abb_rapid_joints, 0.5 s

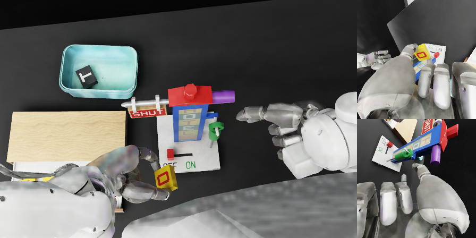R joints 97 -59 -24 118 9 -48 -31, 389 -105 187, 24 83 -51, -3 53 85, 33, tips -47 -75 198, -46 -119 199, -24 -79 96, -4 -83 91, 16 -88 80. L joints 117 -37 -62 119 -31 -33 -15, 312 69 138, -26 -55 -79, 86 23 -45, 45, tips -48 68 199, -48 124 199, -25 76 99, -5 79 94, 14 82 84. Camera 191 54 871, 31 -5 -95, -17 -99 0
T_ROB_R: MoveAbsJ [96.6,-58.7,-24.1,118.2,8.8,-48.5,-31.3], vmax, fine, tool0;
T_ROB_R: g_MoveTo 33.4;
T_ROB_R: Set_thumb [-46.6,-75.5,197.5];
T_ROB_R: Set_index [-45.6,-118.6,198.9];
T_ROB_R: Set_middle [-23.9,-78.6,96.0];
T_ROB_R: Set_ring [-4.3,-82.7,90.7];
T_ROB_R: Set_little [16.3,-88.2,79.6];
T_ROB_L: MoveAbsJ [116.9,-36.6,-62.0,118.8,-30.7,-32.6,-14.5], vmax, fine, tool0;
T_ROB_L: g_MoveTo 45.1;
T_ROB_L: Set_thumb [-47.7,68.1,198.7];
T_ROB_L: Set_index [-47.6,124.2,199.3];
T_ROB_L: Set_middle [-24.8,76.2,99.3];
T_ROB_L: Set_ring [-4.7,78.6,94.0];
T_ROB_L: Set_little [14.1,82.2,84.5];

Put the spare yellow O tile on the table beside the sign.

T_ROB_R: MoveAbsJ [104.7,-55.4,-30.8,119.5,16.5,-49.3,-34.4], vmax, fine, tool0;
T_ROB_R: g_MoveTo 34.0;
T_ROB_L: MoveAbsJ [116.4,-34.5,-57.0,120.0,-23.6,-32.8,-20.1], vmax, fine, tool0;
T_ROB_L: g_MoveTo 39.3;
T_ROB_L: Set_thumb [-47.8,67.9,198.8];
T_ROB_L: Set_index [-47.8,124.7,199.3];
